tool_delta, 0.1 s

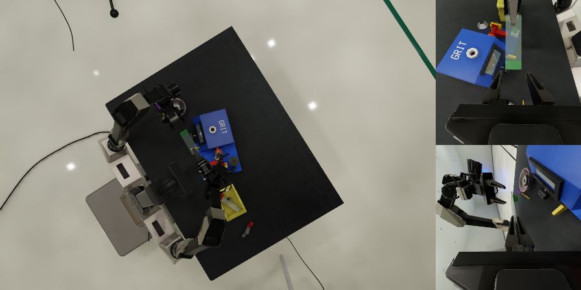R -119 1280 46, -51 26 82, 17 97 -19, 3. L -191 1280 163, 42 56 -71, -86 -1 -52, 52. Camera 1459, 0 100 6, 100 0 0

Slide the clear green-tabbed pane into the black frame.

R500500500500500482497 L506500491502490500501
